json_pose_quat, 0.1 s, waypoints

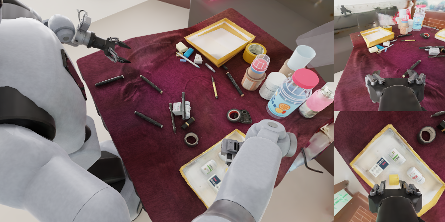R 494 -326 51, 0 0 -100, 51 86 0, 45. L 306 324 108, 79 -23 -57, -28 -96 -2, 90. Camera 204 -408 801, 19 47 -86, 93 -37 0
{"right": {"position": [0.494, -0.326, 0.051], "rotation": [0.001, -0.262, -0.965, 0.000], "gripper": 0.045}, "left": {"position": [0.306, 0.324, 0.108], "rotation": [0.060, 0.875, -0.130, 0.462], "gripper": 0.090}}

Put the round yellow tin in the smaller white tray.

{"right": {"position": [0.494, -0.326, 0.121], "rotation": [-0.002, -0.261, -0.965, -0.005], "gripper": 0.090}}
